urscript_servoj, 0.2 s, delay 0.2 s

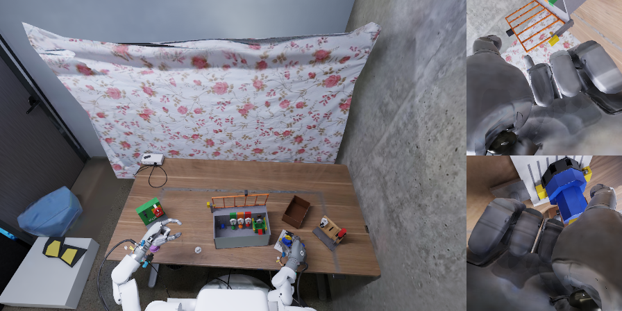R joints -94 -7 -11 -135 -41 -47 -15, 412 -275 61, 57 21 -79, -35 94 0, 61, tips -60 -126 236, -55 -198 236, -22 -137 133, -3 -139 130, 16 -145 125. L joints 85 4 -41 -128 -14 -2 -56, 360 254 302, 10 -96 -25, 97 15 -19, 40, tips -78 138 222, -77 188 222, -35 144 124, -15 144 123, 4 153 118. Camera -81 -19 1332, 65 3 -76, 3 -100 -2
servoj([-1.6348, -0.1199, -0.1951, -2.3552, -0.7136, -0.8156, -0.2628]) # right
rq_move(90) # right
set_thumb([-0.060, -0.126, 0.236]) # right
set_index([-0.055, -0.198, 0.236]) # right
set_middle([-0.022, -0.137, 0.133]) # right
set_ring([-0.003, -0.139, 0.130]) # right
set_little([0.016, -0.145, 0.125]) # right
servoj([1.4854, 0.0664, -0.7105, -2.2341, -0.2468, -0.0304, -0.9841]) # left
rq_move(145) # left
set_thumb([-0.078, 0.138, 0.222]) # left
set_index([-0.077, 0.188, 0.222]) # left
set_middle([-0.035, 0.144, 0.124]) # left
set_ring([-0.015, 0.144, 0.123]) # left
set_little([0.004, 0.153, 0.118]) # left

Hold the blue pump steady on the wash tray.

servoj([-1.6322, -0.1182, -0.1992, -2.3526, -0.7132, -0.8140, -0.2655]) # right
rq_move(92) # right
set_index([-0.055, -0.197, 0.236]) # right
rq_move(131) # left
set_thumb([-0.077, 0.139, 0.221]) # left
